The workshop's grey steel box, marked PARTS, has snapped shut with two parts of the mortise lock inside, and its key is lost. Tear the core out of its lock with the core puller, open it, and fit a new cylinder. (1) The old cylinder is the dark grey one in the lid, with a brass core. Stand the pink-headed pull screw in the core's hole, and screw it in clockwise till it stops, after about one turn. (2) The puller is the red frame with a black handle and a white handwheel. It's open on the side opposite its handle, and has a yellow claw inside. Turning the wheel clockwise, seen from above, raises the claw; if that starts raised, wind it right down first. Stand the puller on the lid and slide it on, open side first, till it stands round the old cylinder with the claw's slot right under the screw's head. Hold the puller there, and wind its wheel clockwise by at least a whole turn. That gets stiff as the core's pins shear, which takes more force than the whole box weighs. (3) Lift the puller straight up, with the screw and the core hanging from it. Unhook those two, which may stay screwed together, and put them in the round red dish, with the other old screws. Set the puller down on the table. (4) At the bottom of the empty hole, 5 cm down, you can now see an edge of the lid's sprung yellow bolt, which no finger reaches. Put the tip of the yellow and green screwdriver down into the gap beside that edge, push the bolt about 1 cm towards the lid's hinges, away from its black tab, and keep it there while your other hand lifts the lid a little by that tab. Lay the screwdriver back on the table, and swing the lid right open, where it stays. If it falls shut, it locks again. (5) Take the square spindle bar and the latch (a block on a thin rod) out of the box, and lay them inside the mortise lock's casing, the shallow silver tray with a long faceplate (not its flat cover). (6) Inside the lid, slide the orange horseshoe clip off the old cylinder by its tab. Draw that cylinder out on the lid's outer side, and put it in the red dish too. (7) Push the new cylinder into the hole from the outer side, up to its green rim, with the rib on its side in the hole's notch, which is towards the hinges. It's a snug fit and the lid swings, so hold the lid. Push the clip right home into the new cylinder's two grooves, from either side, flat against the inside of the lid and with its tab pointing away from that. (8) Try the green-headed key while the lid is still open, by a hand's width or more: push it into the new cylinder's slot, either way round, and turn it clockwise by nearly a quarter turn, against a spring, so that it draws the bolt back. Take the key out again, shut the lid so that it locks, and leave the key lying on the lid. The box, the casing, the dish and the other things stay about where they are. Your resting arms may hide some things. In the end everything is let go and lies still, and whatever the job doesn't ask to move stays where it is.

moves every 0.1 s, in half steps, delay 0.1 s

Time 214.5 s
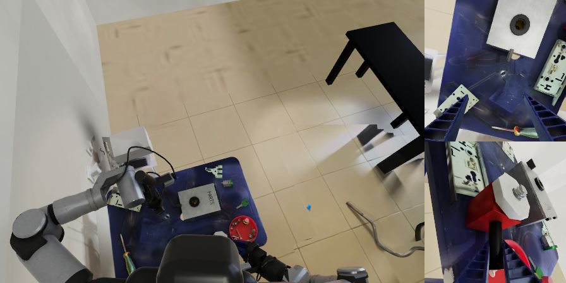C563 R526808283424544548506431572020e606715239 L449769319520597515556501417083e383691277

R498506500
R500504498
R500504498
R500504498
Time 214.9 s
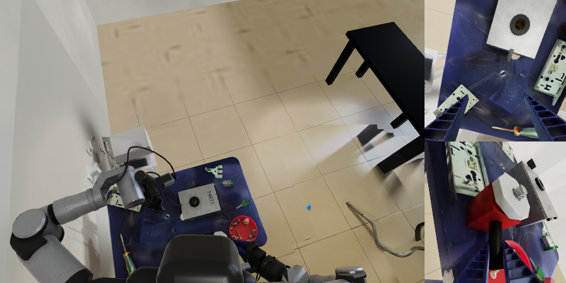C563 R526809283424543549506430571020e605717240 L449769319520597515556501417083e383692277

R500504498
R500504498
R500504498
R502504498
R502504498 L502504498e500504500
R502502498 L506510492498500498500e500514498
R502502498 L515520483e502530496
R502502498 L523528475496498496500e504546494
R502502498 L532536468494496492500e505560488
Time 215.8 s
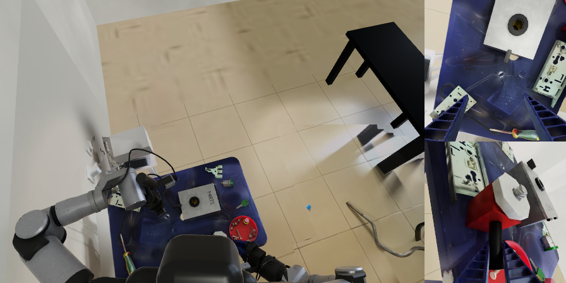C563 R525809283424543549506430571020e605717240 L451772317521597514556499417083e384696276

R502502498 L534540466497494490500e505570480
R502502498 L534542460497490490500e507580470
L534540458495484488500e510590458
L530538459495478486500e511594444
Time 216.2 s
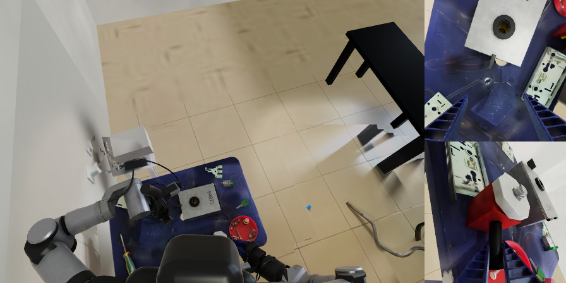C563 R525809283424543549506430571020e605717240 L458780311527595513561494421083e385710271

L522536463495470484500e514592429
L508534466495462486500e516590415
L490534469493456488500e521584401
L472534469493448490500e524574389
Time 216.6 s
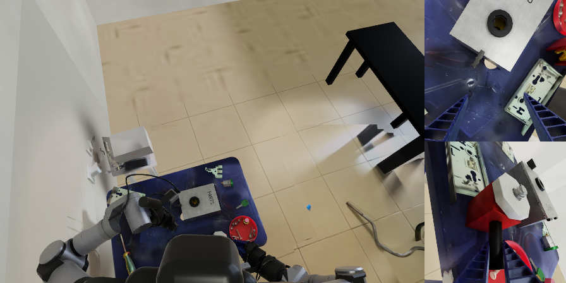C563 R525809283424543549506430571020e605717240 L461787304533593518577485438083e388729256

L448538465490442494500e528562379
L428540456488438499500e532548375
L410540449486434503500e536534376
L399540437486436507500e538520378
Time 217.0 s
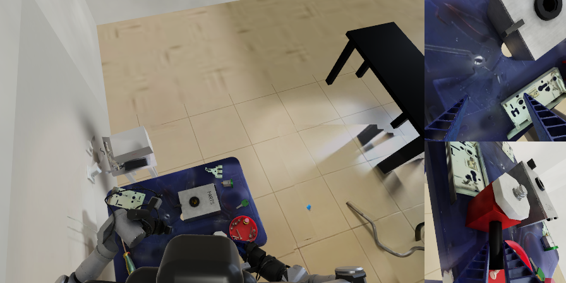C563 R526809283424543549506430571020e605717240 L449795298526593525595480476083e394741232

L390538424485436511500e540508384
L390532414483440513500e541498394
L396526411483446515500e541492410
L408518413485454515500e536488424
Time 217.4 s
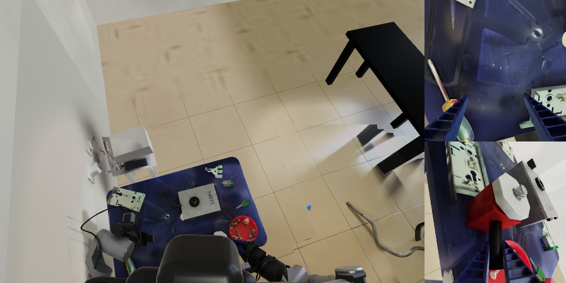C563 R526809283424543549506430571020e605717240 L427802283507597522597488521083e402742210

L426512422487462513500e529486439
L445506439489472511500e522488457
L468502462494484506500e513494477
L489500485498494502500e506498490
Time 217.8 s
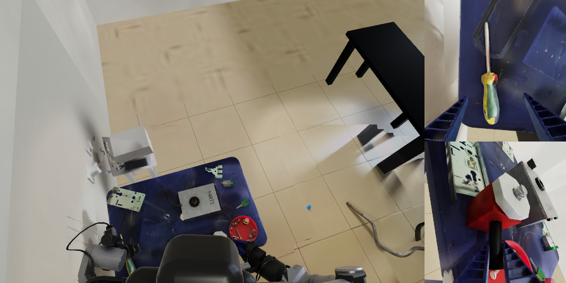C563 R526809283424543549506430571020e605717240 L413804269494599514590499544083e408740199

L498500496
hold
hold
hold
R500502498500500500520 L500518498500500500460
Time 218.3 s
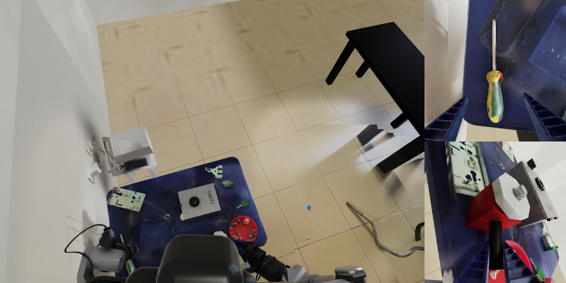C563 R526809283424543549506430571020e605717240 L412804268493599514589500546083e409740198

R500502498500500500520 L498534498498500500460
R500498500500500500517 L498542496498500498472
R500490504 L500542500500502498491e488494499
R496488506 L500526496e484492501
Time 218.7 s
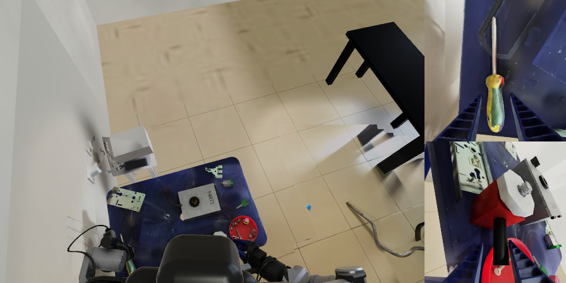C563 R527810282425545548505431573039e605716240 L412811268493599514589500546043e409740197

R496488504 L498522494
R496486504 L500524498
R498486504 L500526498
R494488504 L502518498
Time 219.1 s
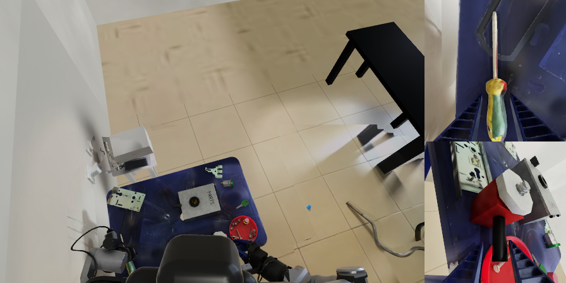C563 R528810282425545548505431573039e606715240 L411815268493599514589500545042e408739197

R496484502 L500508500
R496480502
R498482502
R496482502
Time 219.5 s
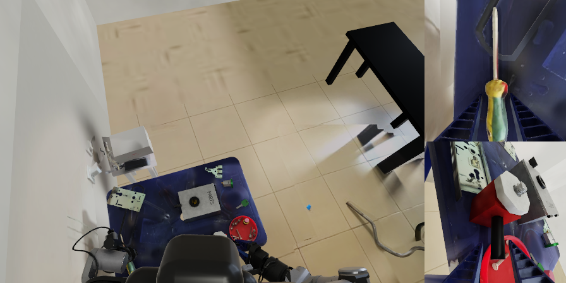C563 R528808281425545548505431573039e607714239 L412817267493599513589500545042e408739197

R496480502
R496478504
R498482504
R496488506
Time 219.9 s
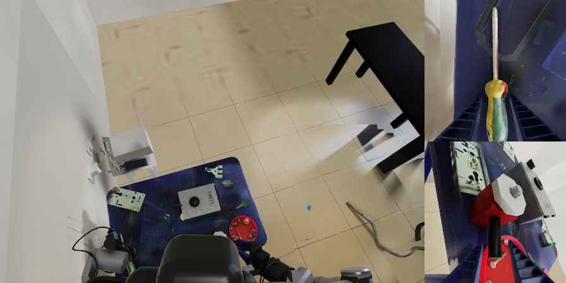C563 R529806281425545548505431573039e607712239 L412817268494599513589500545042e408739197

R494490506
R492490506
R492490506
R492492506
R494492506
R494492506
R494492506
R494492506
R494492506
R494494504
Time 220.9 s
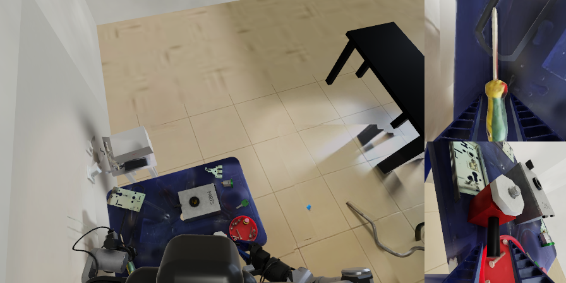C563 R529806281424545548505431572039e608712239 L412817268494599513589500545042e408739197

R496494504
R498496504
R498496504
R498498504
R498498504
R500498504
R500498504
R500498504
R500498504
R500498504
R500498504
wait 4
R500500500500500500512 L500500500500500500460
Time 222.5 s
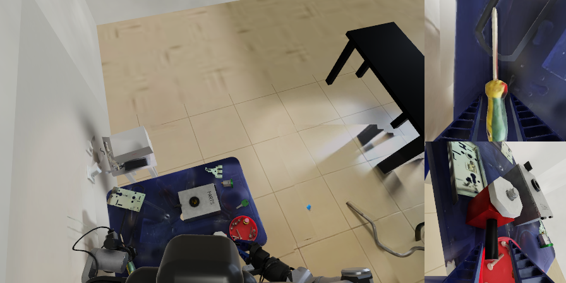C563 R528805281424544548506431572039e608712239 L412817268494599513589500545042e408739197

R500500500500500500512 L500500500500500500460
R500500500500500500507 L500500500500500500471
L500500500500500500471
L500500500500500500471
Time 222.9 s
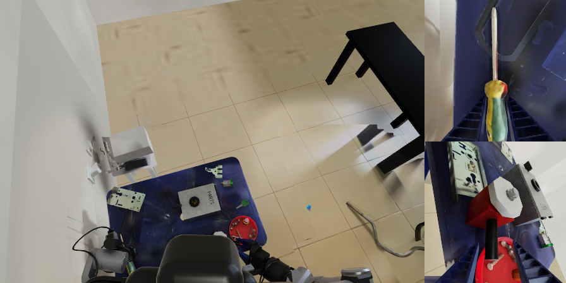C563 R528805281424544548506431572051e608711239 L412817268494599513589500545030e408739197

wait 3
R502478498
R504458498
R508452490 L500476500
R511454481500500502500 L500452502
R513456471502498504500 L513442517500500494490
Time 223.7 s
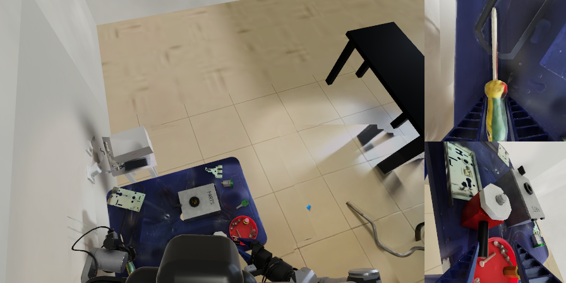C563 R530797281424543549506430571051e610705238 L412814267494599513589500545030e407739198

R514458465502496504500 L531446528499502486490
R493464482502492504500 L542456542499504480490e463508554
R472464503504490506500 L546464544497504478490e457504560
R461462516508490508500 L546468542497506478490
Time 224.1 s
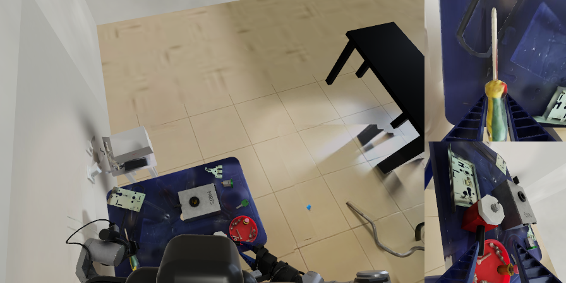C563 R530789277421540546505429570051e612699237 L420804273506599511589489544030e403741205

R457462524508488508500 L550470545497506476490
R448460529507486510500 L548470544497504476490e469498561
R442458535509486510500 L550470545497504476490e463490560
R465474520506492506500 L527484525499504488490
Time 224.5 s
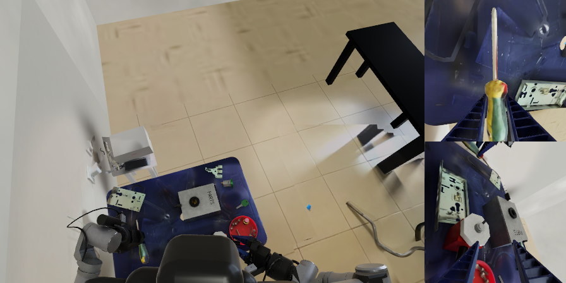C563 R521782282415532541504425566051e612699241 L430798282525597508588474541030e398742217

R465472520506492506500 L531484526499502486490
R455468524508488508500 L545476530495504480490e478490547
R442458533509486510500 L552470543497504476490e471486559
R465476520506492506500 L527484527499502486490
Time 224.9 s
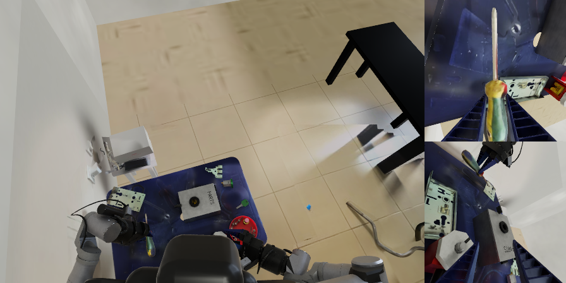C563 R512775287410526536503422563051e610701246 L439793288538592506584463539030e394741226

R465474520506492506500 L531484526497502486490
R455468524506488508500 L544476532495504480490e486488547
R446460533510486508500 L554470543497506474490e485484557
R467478520506492504500 L527486525497504486490
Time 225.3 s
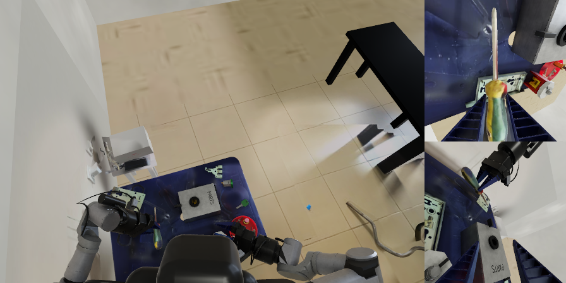C563 R504769292407519530503420559051e608702251 L447788294551586503579452537030e392739235

R467478520506492504500 L531484526497502486490
R457472526508490506500 L544476532497504480490
R446462533510486508500 L554470541497506476490e507494552
R469478520506492506500 L531484524497502486490e492486534
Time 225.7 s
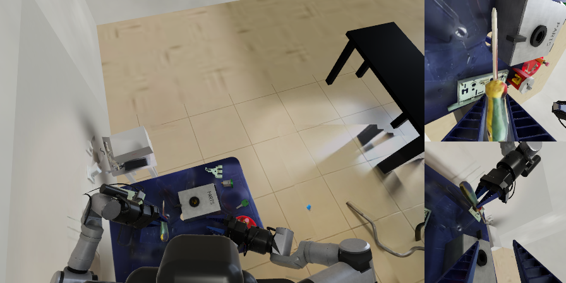C563 R495763297404513524503417555051e605704257 L456784301562578499573442536030e393739243

R473496517506492504500 L529484525497502486490
R463506520506490506500 L545476530495504478490
R457504524508488508500 L550472539497504476490
R473506515506492504500 L531484524497504486490
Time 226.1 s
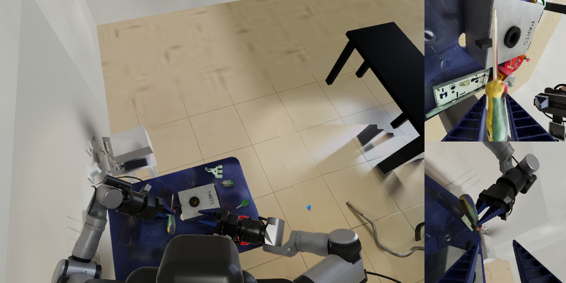C563 R487761302402507518504414552051e600708264 L464779307572569496565433536030e395738250

R481516511504494502500 L525486519497504488490
R482522509502494502500 L527486517499502488490e507492526
R484522509502496502500 L527486517499502488490e505492524
R488518507502496502500 L519492513498502492490
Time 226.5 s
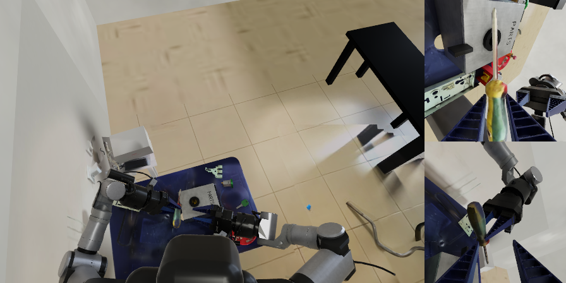C563 R483763304401503514504413549051e594712269 L469775311579561494559428535030e398738256

R490516505502496502500 L515492513498502494490
R492512504 L514492509498502494490
R494512502502498500500 L512494507498502494490
R494510502 L512496505
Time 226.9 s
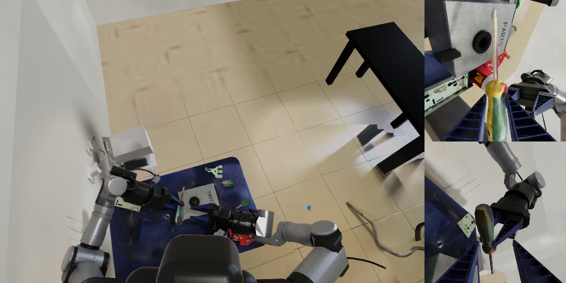C563 R480766306401502512504412548051e591715271 L472774314581557493556425535030e400737259

R494510502500498500500 L510494504498500496490
R494508502500498502500 L510494504498502496490
R494508502 L510496504498502496490e498492510
R498508500 L506496502e494492506
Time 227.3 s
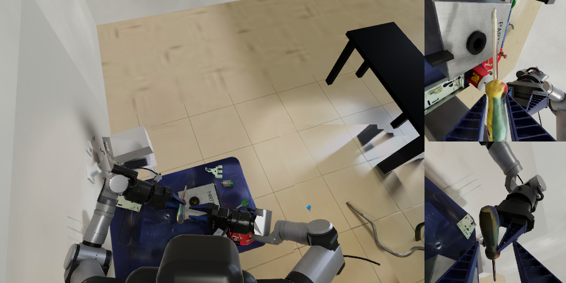C563 R479767306401500511505412547051e589716272 L474773315583555492554424536030e401737261

R500504498
R500504498
R500504496
R500504496
R500502496
R500502496
R500504496
R502504498
R502504498
R500504498
R500502496
R500502496
R500502496
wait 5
R490504499502496500500
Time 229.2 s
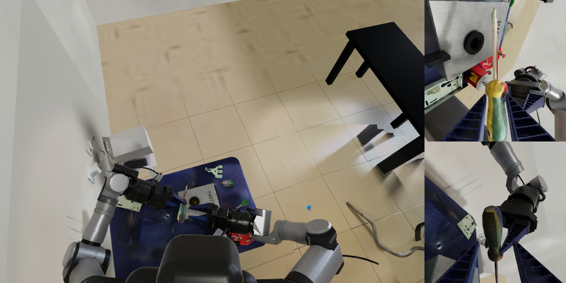C563 R479767306401500510505412547051e588717273 L475773315583554491554424536030e401736262

R480506499504494502500
R474504501504496502500
R476504503
R480502503
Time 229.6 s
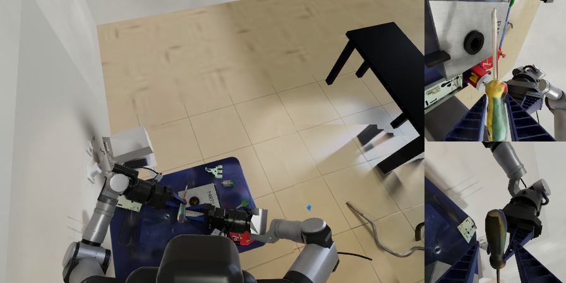C563 R475769305400499508504411546051e585719274 L475773315583554491554424536030e401736262

R484498507
R486498507
R484496507
R484498505
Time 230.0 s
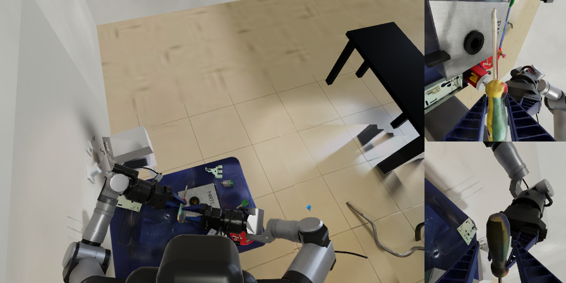C563 R472769306400500507504411546051e583720275 L475773315583554491554424536030e401736262

R486496505
R488496505502500500500
R492496506
R496496506
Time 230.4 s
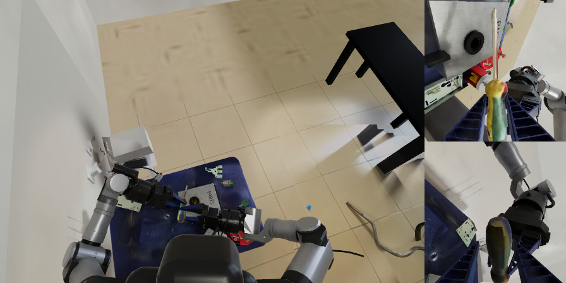C563 R469769306400500507504411546051e582721275 L475773315583554491554424536030e401736262

R500498506
R500498506
R498498504
R498496504
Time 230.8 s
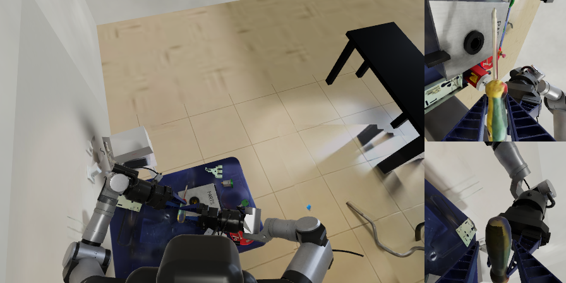C563 R469769306400500507504411545051e582721275 L475773315583554491554424536030e401736262

R498496504
R500498504
R500498504
R500498504
R498498504
R498498504
R498496502
R500496502
R500496502
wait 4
R500500502500500500460
R500500502500500500460
R500500500500500500462
R500502500500500500469
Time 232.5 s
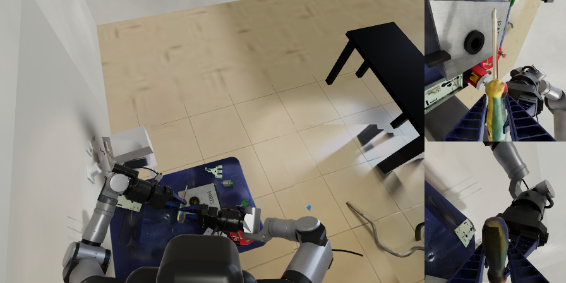C563 R469768306400499507504411545032e582721276 L475773315583555491554424536030e401736262

R500502500500500500469
R500502500500500500469
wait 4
L502500500500500500515
L502500500500500500515
L500500500500500500513
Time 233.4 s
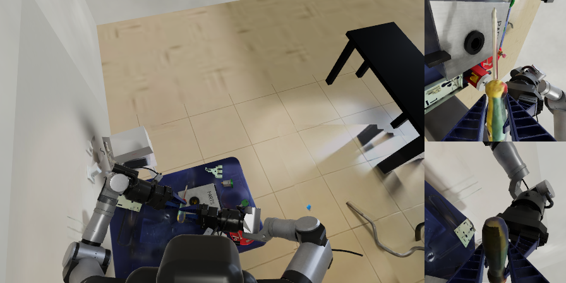C563 R469768307400499507504411545032e581721276 L475773315583554491554424536036e400736262

hold
hold
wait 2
L474486505
L450470507
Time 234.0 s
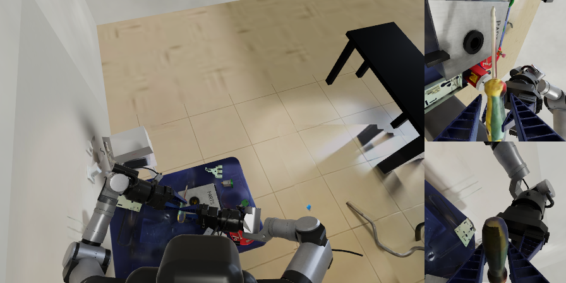C563 R469768307400499507504411545032e581721276 L474772315583554491554424536043e400736262

L449468509
L458478506496494500500
L458484506492488502500
R504488508486500503490 L470504504484480503500e471488481
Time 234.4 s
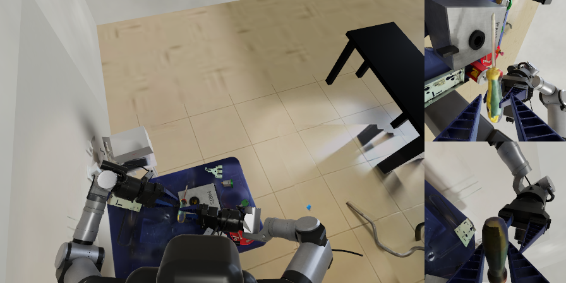C563 R469768307400499507504411545032e582720276 L465766317584554492553424538043e396733262

R509474518470502504490 L488518501480476505500e479496477
R511466527466502504490 L494530496476474507500
R511466525466500504490 L496530498476472505500
R511468525468500504490 L496530498476472505500
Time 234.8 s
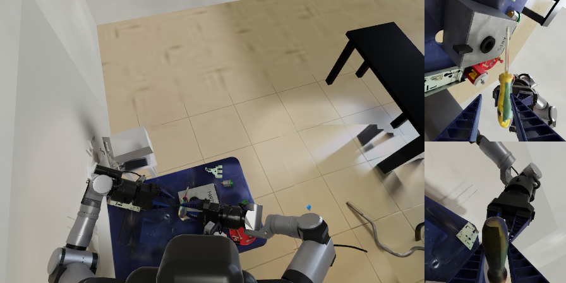C563 R470764310400498509507423563032e583716278 L462770318583556499546433559043e392732257

R511468525468502504490 L498528498478472505500
R511472523466502504490 L500526500478472505500
R511474523466502504490 L498528500476472505500
R511478523468504504490 L498528498476472505500
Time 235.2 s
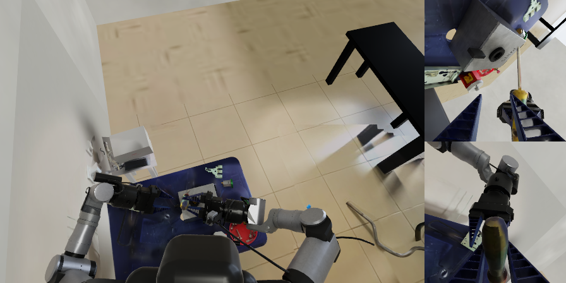C563 R473758314401497511510442581032e584710281 L461775318580560506533447578043e391734252

R511480521468504504490 L500530496478472505500
R513484521466502502490 L500528496478474505500
R513484521466502502490 L500528496476474503500
R513486521466504502490e510486499 L500528498476472503500
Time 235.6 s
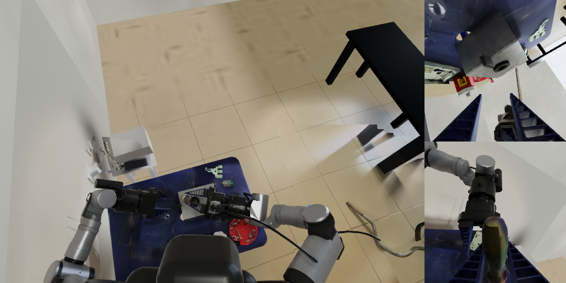C563 R475755318401498514514465593032e585705282 L460781319576564512517462591043e391735248

R511486521466504504490e510490497 L500530498476472505500
R511484523468504504490 L500528498478474505500
R511486523470504502490 L500528496478474505500
R509492514484502501490 L502518496486484503500
